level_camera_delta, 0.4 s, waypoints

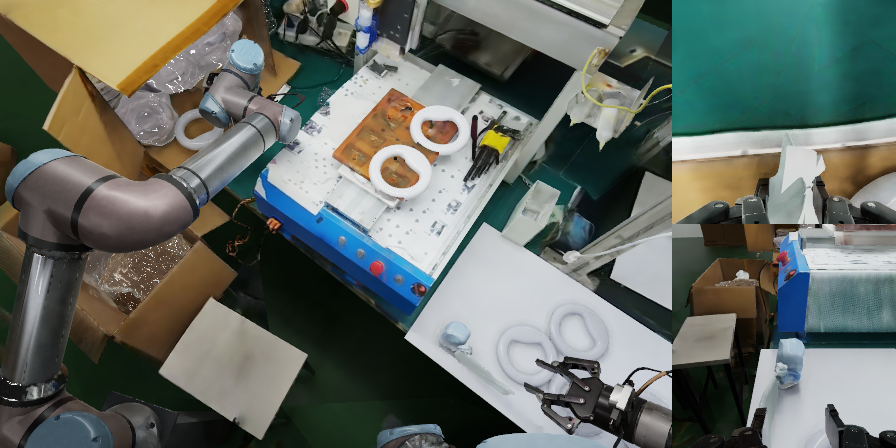R 393 862 57, -64 62 46, 59 1 81, 49. L -280 963 781, -28 93 25, -67 0 -75, 38. Camera 994, 0 91 41, 100 0 0

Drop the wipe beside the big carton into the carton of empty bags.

R500500500500500500499 L503494497499500500462
